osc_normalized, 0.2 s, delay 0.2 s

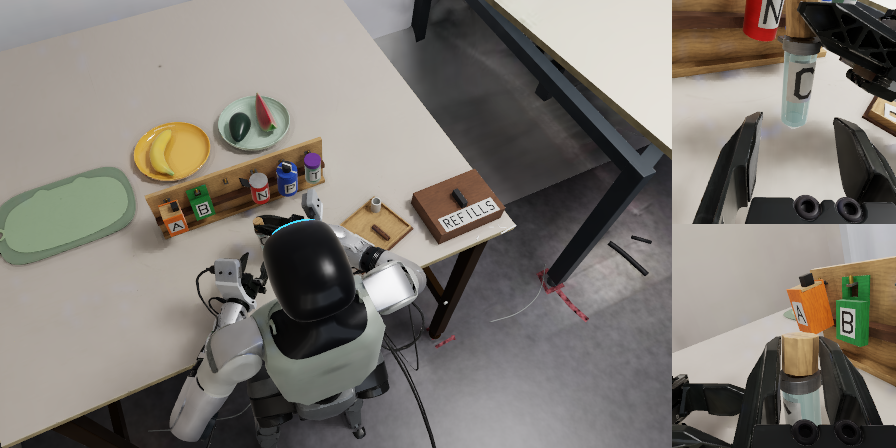R 306 14 128, 45 86 25, 89 -38 -26, 22. L 253 44 81, 81 -57 -14, -55 -82 15, 44. Camera -331 101 1104, 49 -21 -84, -38 -93 1

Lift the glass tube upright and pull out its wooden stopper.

[0.000, 0.000, 0.000, 0.000, 0.000, 0.000, 1.00, 0.001, -0.001, 0.000, 0.000, 0.000, 0.000, -0.03]
